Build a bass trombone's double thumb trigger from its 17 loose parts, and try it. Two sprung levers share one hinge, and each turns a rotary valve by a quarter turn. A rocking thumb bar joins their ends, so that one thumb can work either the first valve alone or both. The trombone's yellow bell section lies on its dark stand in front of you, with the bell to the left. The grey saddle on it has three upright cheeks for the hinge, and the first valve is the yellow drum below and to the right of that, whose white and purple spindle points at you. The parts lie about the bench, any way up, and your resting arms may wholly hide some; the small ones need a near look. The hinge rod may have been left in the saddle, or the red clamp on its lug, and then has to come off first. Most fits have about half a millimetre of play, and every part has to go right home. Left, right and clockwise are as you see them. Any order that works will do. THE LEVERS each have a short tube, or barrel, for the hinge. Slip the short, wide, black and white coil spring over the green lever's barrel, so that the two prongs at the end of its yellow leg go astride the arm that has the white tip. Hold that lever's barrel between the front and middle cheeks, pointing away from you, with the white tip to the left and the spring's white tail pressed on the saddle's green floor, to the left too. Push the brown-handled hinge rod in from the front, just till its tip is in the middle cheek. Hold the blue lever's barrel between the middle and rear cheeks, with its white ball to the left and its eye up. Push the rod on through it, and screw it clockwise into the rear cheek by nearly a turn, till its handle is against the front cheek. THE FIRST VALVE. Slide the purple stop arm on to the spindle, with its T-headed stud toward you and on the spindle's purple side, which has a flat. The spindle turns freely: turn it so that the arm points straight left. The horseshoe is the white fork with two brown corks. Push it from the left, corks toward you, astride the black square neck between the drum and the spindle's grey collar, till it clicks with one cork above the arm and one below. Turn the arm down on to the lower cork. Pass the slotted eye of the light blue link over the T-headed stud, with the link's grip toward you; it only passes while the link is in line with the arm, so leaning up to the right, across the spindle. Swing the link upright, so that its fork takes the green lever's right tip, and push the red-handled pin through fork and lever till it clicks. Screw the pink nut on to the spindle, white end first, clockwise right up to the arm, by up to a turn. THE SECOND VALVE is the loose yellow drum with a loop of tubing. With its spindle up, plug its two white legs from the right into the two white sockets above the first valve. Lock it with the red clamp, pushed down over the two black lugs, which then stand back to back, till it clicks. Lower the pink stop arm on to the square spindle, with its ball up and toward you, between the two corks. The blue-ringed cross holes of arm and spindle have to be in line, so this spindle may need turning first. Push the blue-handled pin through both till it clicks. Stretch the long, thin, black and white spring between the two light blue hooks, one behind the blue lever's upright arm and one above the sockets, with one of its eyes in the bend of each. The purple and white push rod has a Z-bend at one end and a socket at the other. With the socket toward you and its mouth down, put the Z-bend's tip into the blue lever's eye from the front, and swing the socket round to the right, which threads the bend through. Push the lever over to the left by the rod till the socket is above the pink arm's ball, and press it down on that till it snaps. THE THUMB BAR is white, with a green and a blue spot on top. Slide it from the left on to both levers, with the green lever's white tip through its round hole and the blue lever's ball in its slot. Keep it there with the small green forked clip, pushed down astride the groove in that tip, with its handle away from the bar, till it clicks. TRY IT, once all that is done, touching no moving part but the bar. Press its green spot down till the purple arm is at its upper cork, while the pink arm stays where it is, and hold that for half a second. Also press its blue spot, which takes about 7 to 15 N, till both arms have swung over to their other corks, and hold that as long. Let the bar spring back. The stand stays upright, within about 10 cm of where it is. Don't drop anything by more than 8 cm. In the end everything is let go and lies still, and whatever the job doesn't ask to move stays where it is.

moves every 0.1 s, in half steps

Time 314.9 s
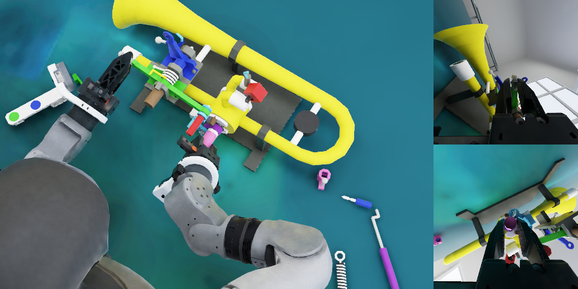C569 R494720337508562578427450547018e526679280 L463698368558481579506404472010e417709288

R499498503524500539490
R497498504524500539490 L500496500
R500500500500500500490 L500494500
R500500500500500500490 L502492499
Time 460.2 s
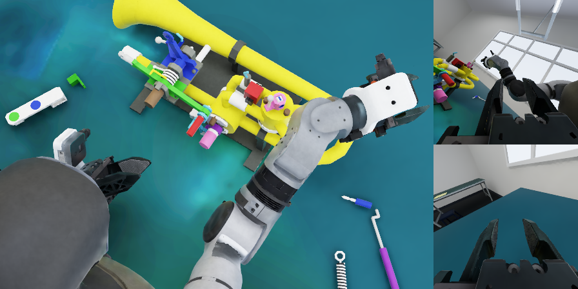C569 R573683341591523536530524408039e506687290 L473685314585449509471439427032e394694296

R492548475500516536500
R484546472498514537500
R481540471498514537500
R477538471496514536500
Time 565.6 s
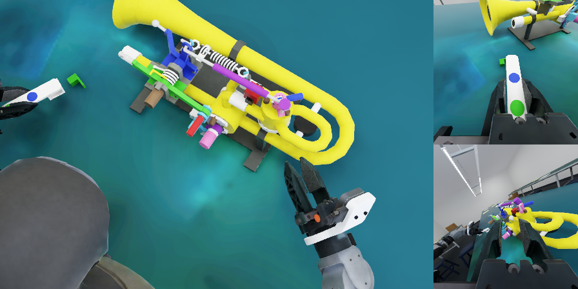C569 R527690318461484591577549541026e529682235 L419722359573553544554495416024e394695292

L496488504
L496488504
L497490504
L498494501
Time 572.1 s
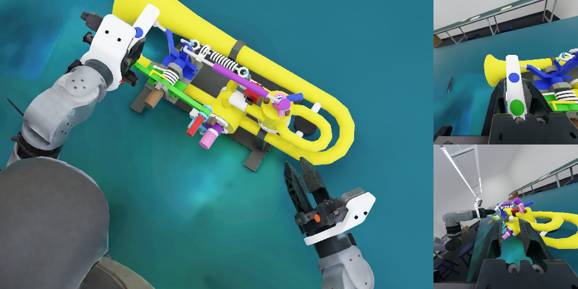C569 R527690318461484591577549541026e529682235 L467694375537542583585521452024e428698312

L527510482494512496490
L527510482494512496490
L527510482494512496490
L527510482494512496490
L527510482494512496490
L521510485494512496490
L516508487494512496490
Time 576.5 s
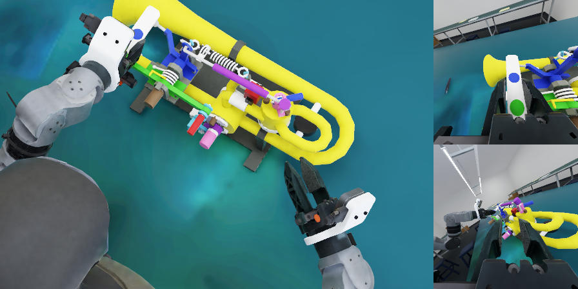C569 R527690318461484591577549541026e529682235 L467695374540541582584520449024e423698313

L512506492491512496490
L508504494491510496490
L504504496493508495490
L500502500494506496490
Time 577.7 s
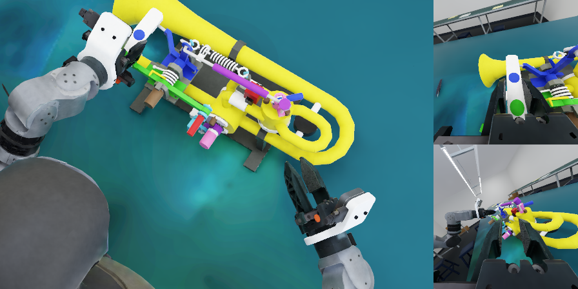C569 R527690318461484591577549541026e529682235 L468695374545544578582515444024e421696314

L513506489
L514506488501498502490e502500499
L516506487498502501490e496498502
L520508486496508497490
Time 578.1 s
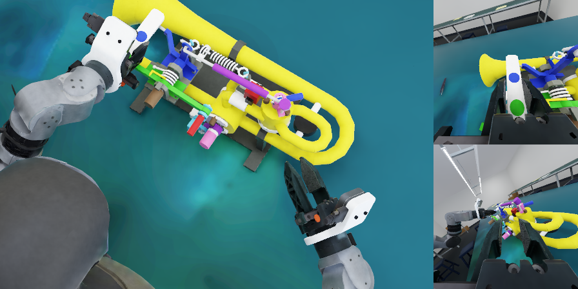C569 R527690318461484591577549541026e529682235 L468695373542543580583517447024e421696314

L520508486495508498490
L518506487496508497490
L516506487496508496490
L516506487496508496490
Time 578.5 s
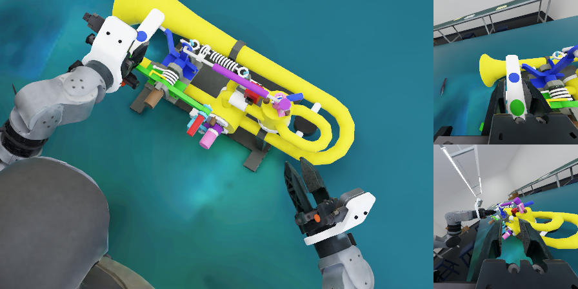C569 R527690318461484591577549541026e529682235 L468695374541543580583518448024e421696314

L516506487496508496490
L516506487494508496490
L516506487494508496490
L516506487494508496490
L518508487495508498490
L518508487495508498490
L513506489494508496490
L508506494490508494490
L506506495487508493490
L495502503489504496490
L492502502493502499490
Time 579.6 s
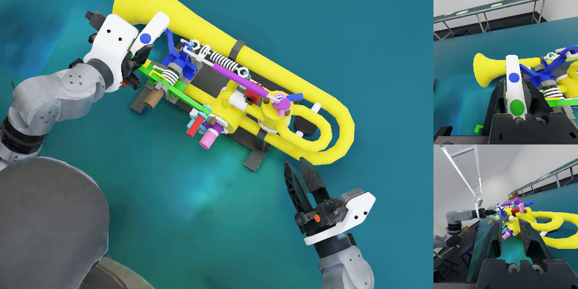C569 R527690318461484591577549541026e529682235 L470696373547546576581512443024e421695315

L496502500
L499502498
L502504495e488492504
L504504494496502500490e487492504
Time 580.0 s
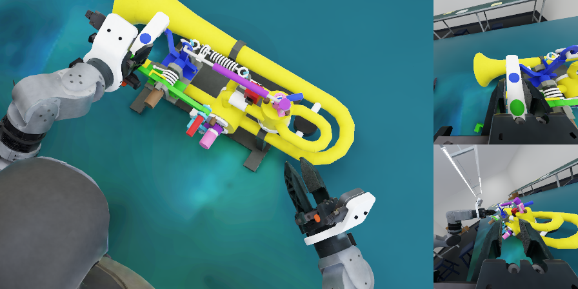C569 R527690318461484591577549541026e529682235 L470696373546546576582512443024e421694315

L509506491495506498490
L509506491495506498490
L507506492496504497490
L507506492
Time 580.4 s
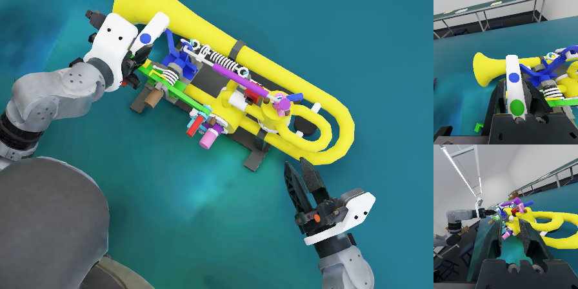C569 R527690318461484591577549541026e529682235 L470696373546547576581512443024e420694316

L507504492
L507506492496504497490
L507506492496504497490
L505504493
L505504493
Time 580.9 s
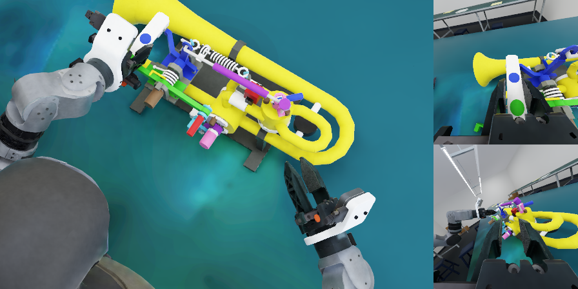C569 R527690318461484591577549541026e529682235 L470696373546547576582511443024e420694316

L505504493
L503504496498502501490
L498502501501500502490
L498502501501500502514
L500502500500500500512
L496502502500498500508
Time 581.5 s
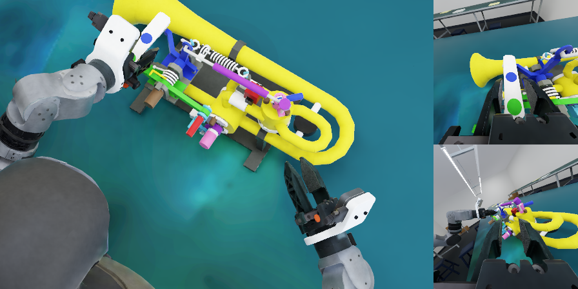C569 R527690318461484591577549541026e529682235 L471696372548547574580510441035e420694316

L490500507
L490500507
L490500507
L490500507
L492500506
L494500505
L496500504
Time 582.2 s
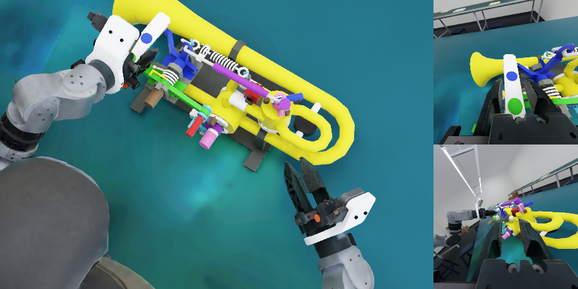C569 R527690318461484591577549541026e529682235 L471697372548547574581510442035e420694315

L497498504
L496498502
hold
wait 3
L492490484498506501500
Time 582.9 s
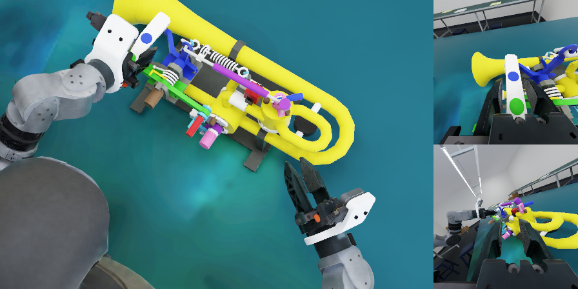C569 R527690318461484591577549541026e529682235 L470696372547546575581511443035e419694315

L483482470496510497500
L478478457494514496500
L478476455494514496500
L460474478487518504500e450460516
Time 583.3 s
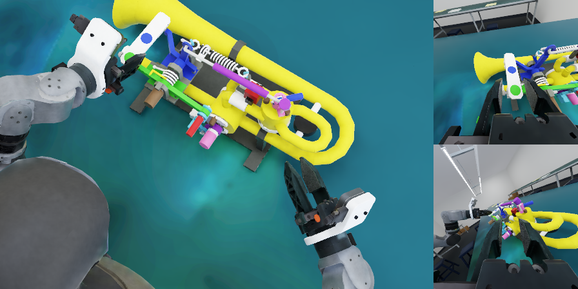C569 R527690318461484591577549541026e529682235 L466692367552548571577508437035e416693315

L441478503480520514500e422422528
L455486509479518513500
L463494498478520504500
L448498495479520506500
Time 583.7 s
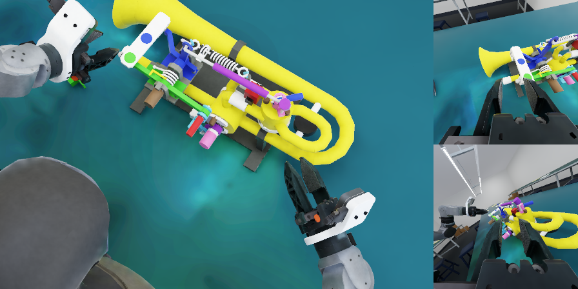C569 R527690318461484591577549541026e529682235 L456689367555559559569507428035e404681318

L434492502484514508500
L437506487487514500500e429446457
L438518475490512494500e429466439
L437514469496512491500
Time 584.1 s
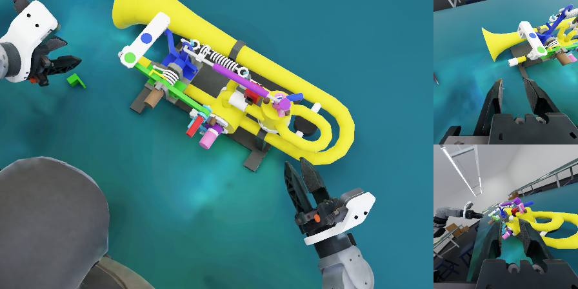C569 R527690318461484591577549541026e529682235 L442694364556568548564502423035e391672310

L473486482503510487500
L469494509504504494509
L462518521497502499509
L442548527491500504505
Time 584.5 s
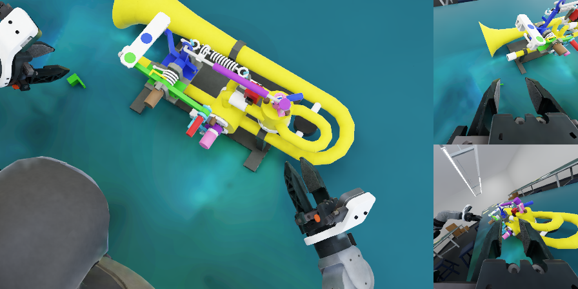C569 R527690318461484591577549541026e529682235 L436697363560567544561497421043e388671305

L456534520494498505500
L463538525492498511500
L465548533487498515500
L458566541483496520500
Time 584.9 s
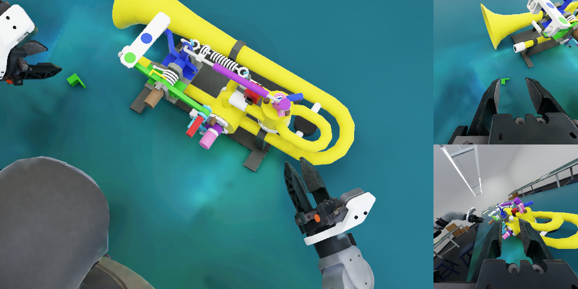C569 R527690318461484591577549541026e529682235 L432704368557572540560497420043e389671308

L464556527486496516500
L471566510485496519500
L481564503486498521500
L488560504487498520500
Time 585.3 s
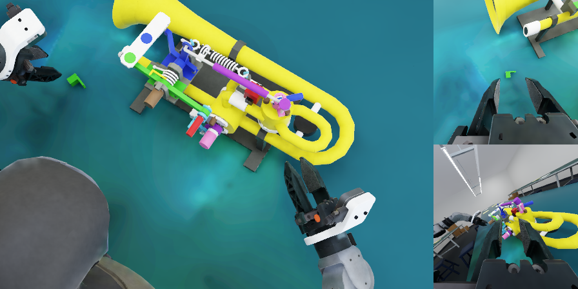C569 R527690318461484591577549541026e529682235 L429715370549581533560497420043e393673312

L486550503488496517500
L485542501489496514500
L487532502493496513500
L489526501494496510500
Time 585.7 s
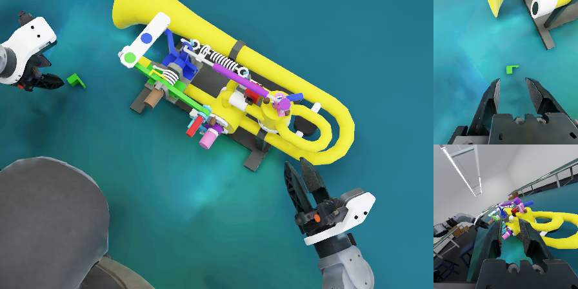C569 R527690318461484591577549541026e529682235 L428722370542586529560497420043e396675314

L490520503495496507500
L493516504495496507500
L493516504496496506500
L492516502496498506500
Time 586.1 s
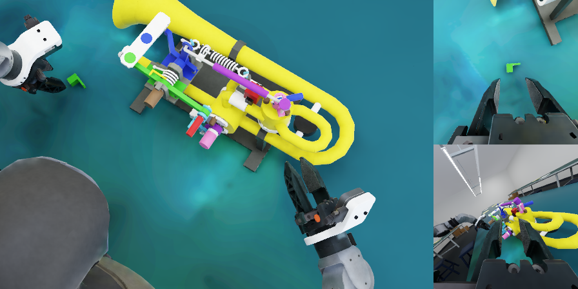C569 R527690318461484591577549541026e529682235 L428726370538589526561498421043e398676316

L493516504496498506500
L494508505
L495502503
L495498503
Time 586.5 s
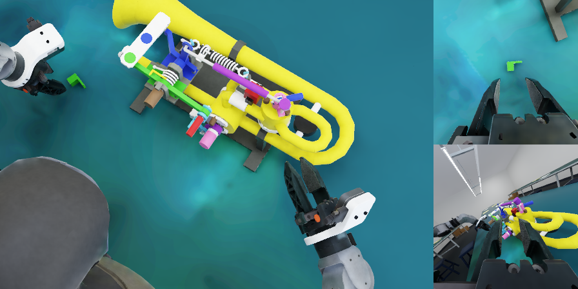C569 R527690318461484591577549541026e529682235 L428728370536590525561498421043e399676316

L496496504
L496496504
L495496503
L497496504
L497496504
L497498504
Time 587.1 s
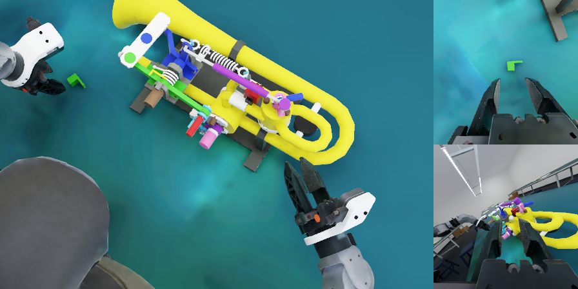C569 R527690318461484591577549541026e529682235 L427728370536590525561498421043e399676316

hold
hold
hold
hold
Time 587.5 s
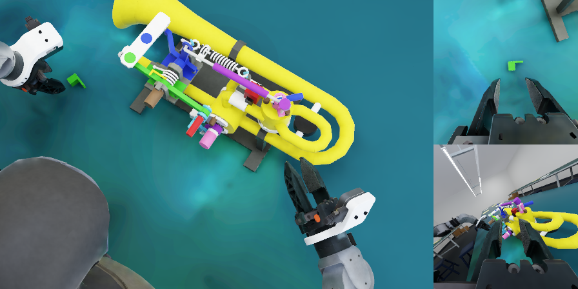C569 R527690318461484591577549541026e529682235 L427728370535590525561498421043e399677316

L507514505504498500485
L514530511509496500485
L517538512511494499492
L516538510509496500500
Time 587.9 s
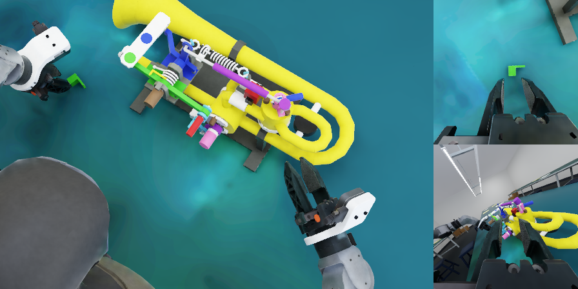C569 R527690318461484591577549541026e529682235 L430732372536588530563501422029e401679316

L513532512
L512530510
L504520504
L502512499
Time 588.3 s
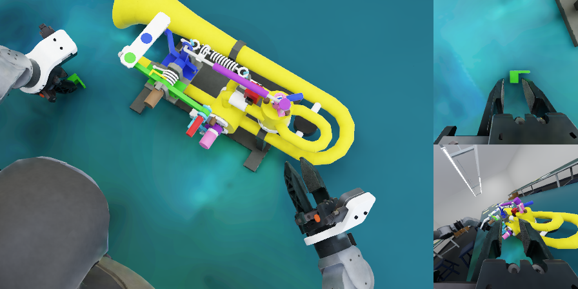C569 R527690318461484591577549541026e529682235 L431736374535588532564503423029e403682317

L501506497498500501471
L503504496498500501471
L503506496498500501486
L504506496498502501488
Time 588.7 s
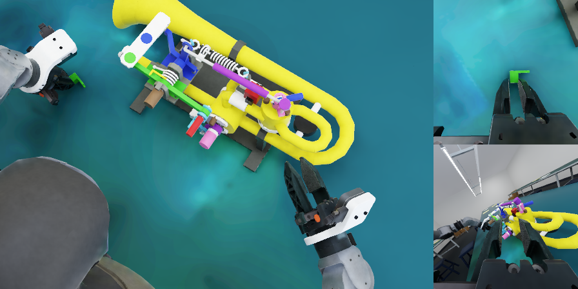C569 R527690318461484591577549541026e529682235 L431735374535588533564503423013e403682317

L503506496498502501488
L502506495498500501488
L500482496
L500460496
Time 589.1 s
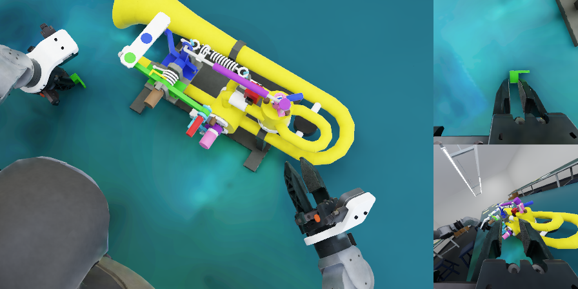C569 R527690318461484591577549541026e529682235 L431735373534589532564503423013e403681317

L501440497
L502430504
L504452503
L503476501
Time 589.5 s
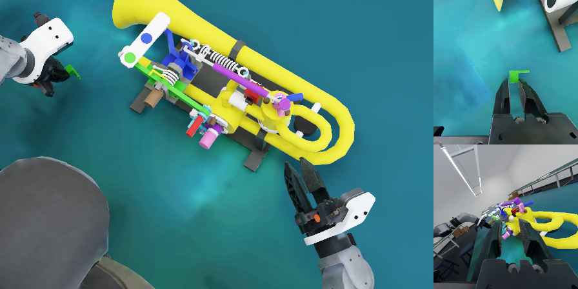C569 R527690318461484591577549541026e529682235 L431727373533589532564504423013e401677317

L501488502
L500488504
L498488505
L498490505
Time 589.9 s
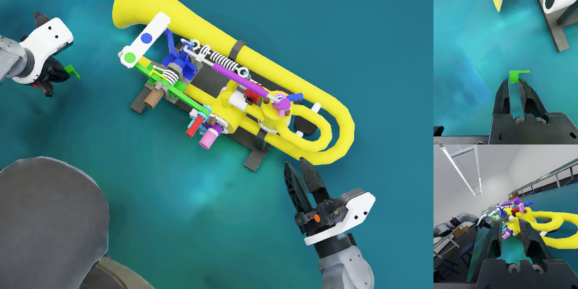C569 R527690318461484591577549541026e529682235 L431726373534589532564503423013e401677317

L500492504
L500494504
L501496502
hold
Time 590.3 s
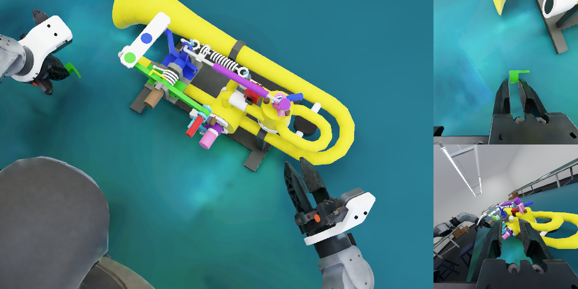C569 R527690318461484591577549541026e529682235 L431725373534588532564503423013e401677317

hold
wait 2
L506490499513510503490
L514478497527518504490
L521470498537524506490
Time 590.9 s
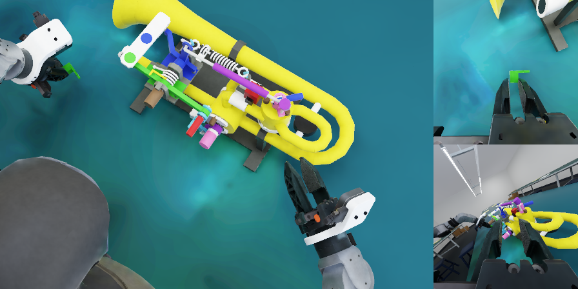C569 R527690318461484591577549541026e529682235 L432724373534586537559511420013e398677315

L530464501538526505490
L529460504538526505490
L526462503538526505490
L523462502541526506490
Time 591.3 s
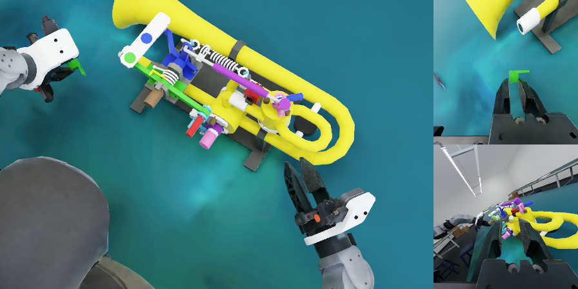C569 R527690318461484591577549541026e529682235 L436718372538578549545531416013e394676312

L524462504541526506490
L526460503541526506490
L524460504541524506490
L523462502541524506490
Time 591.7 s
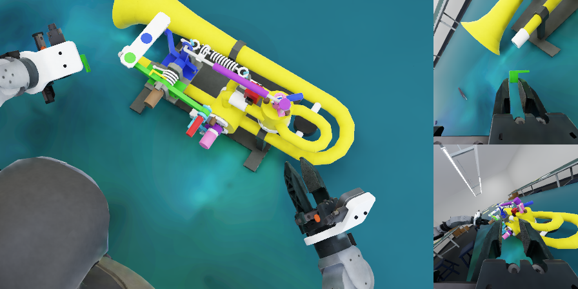C569 R527690318461484591577549541026e529682235 L440712372544567560531551420013e391675308

L523460502541526506490
L522460500542526508490
L522460500542526508490
L522462500539526507490
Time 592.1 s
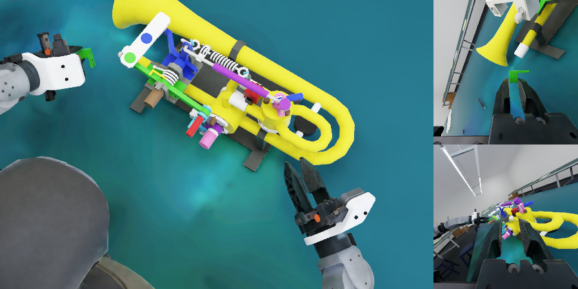C569 R527690318461484591577549541026e529682235 L444706372552554566517570430013e389674306

L522464500539524507490
L521466498539524507490
L519468497539524507490
L520470495538526508490
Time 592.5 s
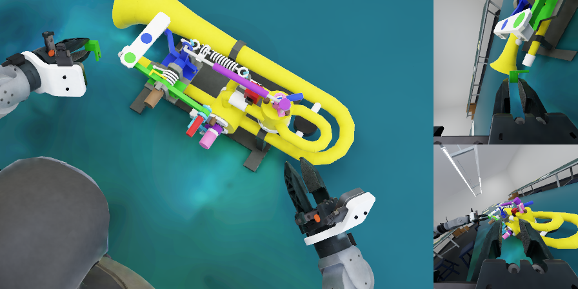C569 R527690318461484591577549541026e529682235 L448699371560540569505585447013e388673306

L518472496538524510490
L518472496538524510490
L518474496538524508490
L518472496538524508490
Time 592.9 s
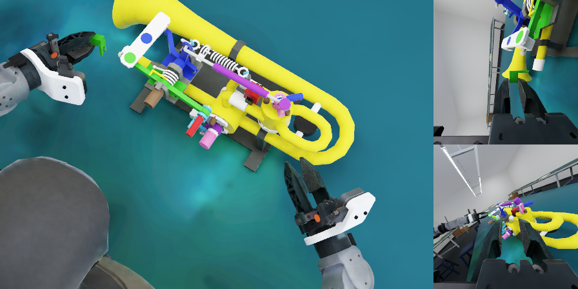C569 R527690318461484591577549541026e529682235 L451694370569527567494595468013e388672306

L518470496538524508490
L518472496536524509490
L518474496536524509490
L519476493536524509490
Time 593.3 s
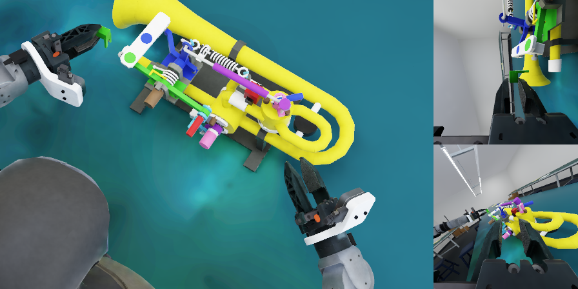C569 R527690318461484591577549541026e529682235 L455688370578515561486599493013e389672307

L521480492536524509490
L518496491523518506490
L514510493511510504490
L512516492
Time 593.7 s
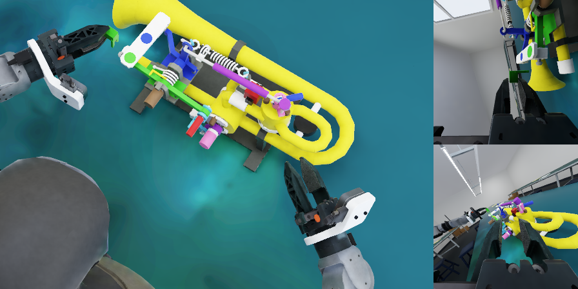C569 R527690318461484591577549541026e529682235 L458687368584511554482598508013e391673309

L511512495504500498490
L511510495
L511514495502500499490
L507512496
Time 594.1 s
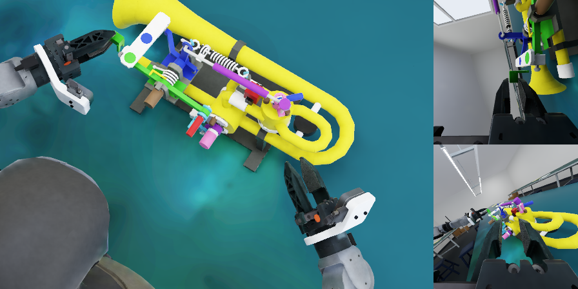C569 R527690318461484591577549541026e529682235 L460688367584510553482598510013e391674309

L504508498
hold
hold
hold
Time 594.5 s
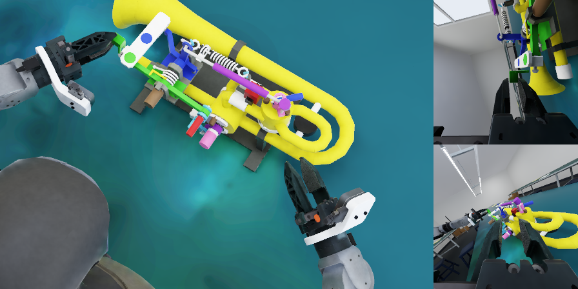C569 R527690318461484591577549541026e529682235 L461689367584510553482598510013e391675309

L503506496499504498490
L504510494497508499490
L505510493497506499490
L508508494
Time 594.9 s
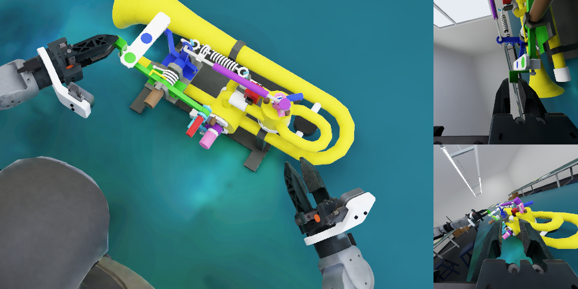C569 R527690318461484591577549541026e529682235 L461690366586510551483598509013e392675309

L506506495
L503504496
L503504496
L503504496
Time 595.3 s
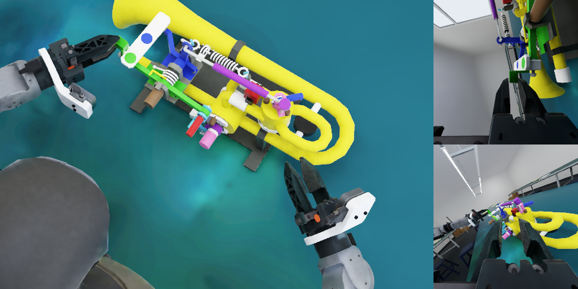C569 R527690318461484591577549541026e529682235 L462690366585510551483598510013e392676309

L503504496
L503504496
L501504497
L501504497
L501502497
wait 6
L499502498496506502490
L499502498495510503490
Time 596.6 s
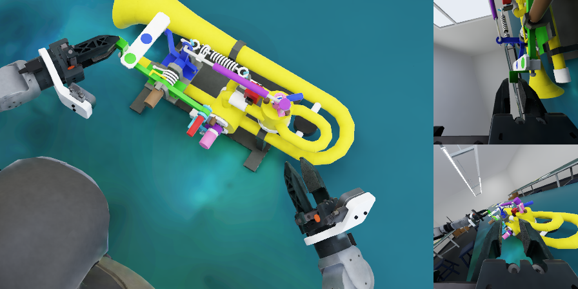C569 R527690318461484591577549541026e529682235 L462690366586510550483598509013e392676309

L497506499495510503490
L497510499
L497512499
L498512501
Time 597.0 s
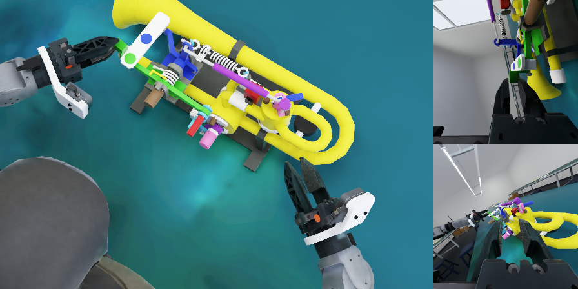C569 R527690318461484591577549541026e529682235 L461692366587512547482598507013e393676310

L499512503
L499512503
L499514503
L498516501
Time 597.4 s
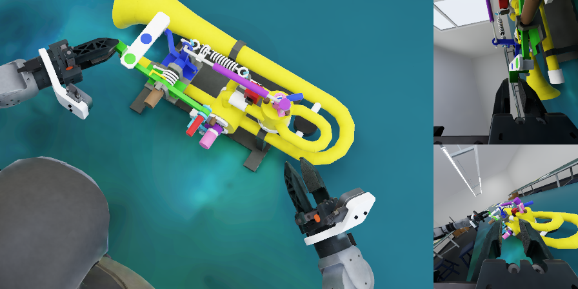C569 R527690318461484591577549541026e529682235 L461693366588511547484598508013e393677310

L500512500
L500510500
L500508500
L500508500
L502506499
L502506499
L500506500
L502504499
L498510501492500488490
